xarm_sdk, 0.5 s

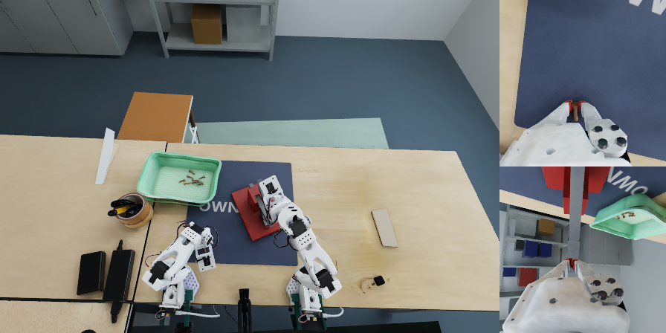R 203 -52 200, 73 43 -53, -52 85 -2, 0. L 118 123 15, 3 0 -100, 28 -96 1, 8. Camera -103 -3 871, 52 -1 -85, 2 -100 2
right.set_servo_cartesian([203.2, -51.8, 200.0, -177.4, 58.2, -146.4])
right.set_gripper_position(0)
left.set_servo_cartesian([118.2, 123.2, 15.0, 179.6, -1.5, 16.3])
left.set_gripper_position(63)

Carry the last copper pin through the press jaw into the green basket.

right.set_servo_cartesian([203.3, -51.9, 199.9, -177.4, 58.2, -146.4])
left.set_servo_cartesian([118.5, 113.1, 37.3, 183.2, 1.6, 17.4])
left.set_gripper_position(0)
